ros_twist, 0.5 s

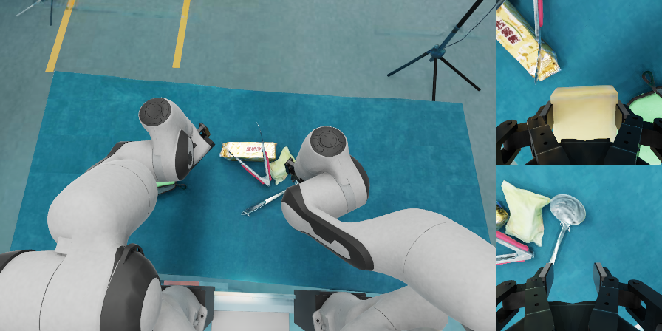R 357 -106 168, 2 -1 -100, -63 -78 0, 44. L 457 209 144, 13 -12 -98, -74 65 -18, 60. Camera 80 53 1109, 33 0 -94, 4 -100 1

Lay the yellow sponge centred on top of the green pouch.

right_twist: {linear: {x: -0.007, y: 0.057, z: -0.051}, angular: {x: 0.00, y: 0.00, z: -0.29}}
right_gripper: {position: 0.044}
left_twist: {linear: {x: -0.015, y: 0.112, z: -0.019}, angular: {x: 0.09, y: 0.11, z: 0.10}}
left_gripper: {position: 0.020}
